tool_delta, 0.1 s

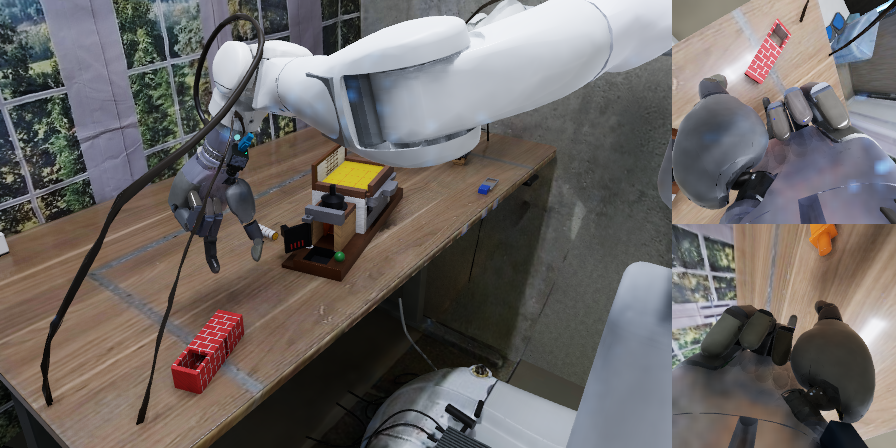R 185 424 1302, -9 78 62, 99 1 13, 35, tips -71 -138 230, -68 -182 230, -38 -144 129, -10 -143 128, 2 -156 117. L -157 426 673, 24 79 -57, -90 40 18, 62, tips -72 128 225, -73 204 225, -30 148 125, -9 148 127, 6 160 114. Camera 550, 0 48 88, 100 0 0

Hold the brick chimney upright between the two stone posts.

R515515524497501504502i500500500m500500500 L507502508495509497495t501503500i501497500
